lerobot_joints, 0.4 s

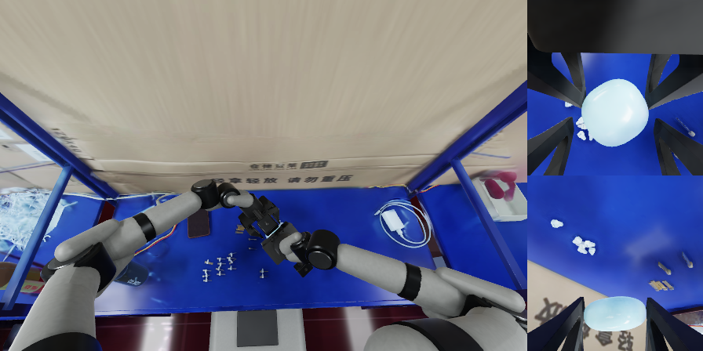R joints -29 62 -62 -139 -115 -48 -44, 343 -70 88, 50 18 -84, -60 77 -20, 49. L joints -47 29 -66 -85 -5 -21 -66, 368 -52 86, -36 -50 -79, -60 77 -21, 65. Camera 139 -16 800, 51 -3 -86, -3 -100 1
{"right_j1.pos": -29.0, "right_j2.pos": 61.5, "right_j3.pos": -61.7, "right_j4.pos": -139.2, "right_j5.pos": -114.7, "right_j6.pos": -47.9, "right_j7.pos": -43.6, "right_grip.pos": 55, "left_j1.pos": -47.0, "left_j2.pos": 28.6, "left_j3.pos": -65.6, "left_j4.pos": -84.9, "left_j5.pos": -4.9, "left_j6.pos": -20.8, "left_j7.pos": -66.2, "left_grip.pos": 72}

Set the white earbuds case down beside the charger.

{"right_j1.pos": -28.1, "right_j2.pos": 73.7, "right_j3.pos": -59.8, "right_j4.pos": -138.3, "right_j5.pos": -114.2, "right_j6.pos": -37.7, "right_j7.pos": -35.4, "right_grip.pos": 43, "left_j1.pos": -48.4, "left_j2.pos": 32.9, "left_j3.pos": -63.3, "left_j4.pos": -84.7, "left_j5.pos": -2.2, "left_j6.pos": -23.7, "left_j7.pos": -68.2, "left_grip.pos": 74}
